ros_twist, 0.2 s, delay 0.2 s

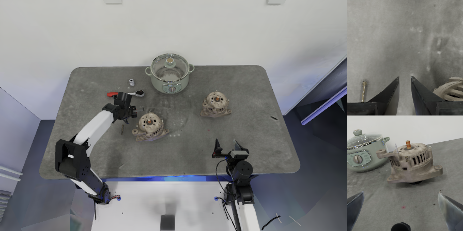R 233 -275 155, 98 13 -17, 8 -97 -25, 88. L 405 199 120, 48 -5 -87, 11 -99 12, 13. Camera -107 -16 979, 50 -1 -86, 0 -100 1

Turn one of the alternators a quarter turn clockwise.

right_twist: {linear: {x: 0.000, y: 0.000, z: 0.000}, angular: {x: 0.00, y: 0.00, z: 0.00}}
right_gripper: {position: 0.088}
left_twist: {linear: {x: 0.021, y: -0.090, z: 0.033}, angular: {x: 0.05, y: -0.09, z: 0.17}}
left_gripper: {position: 0.008}
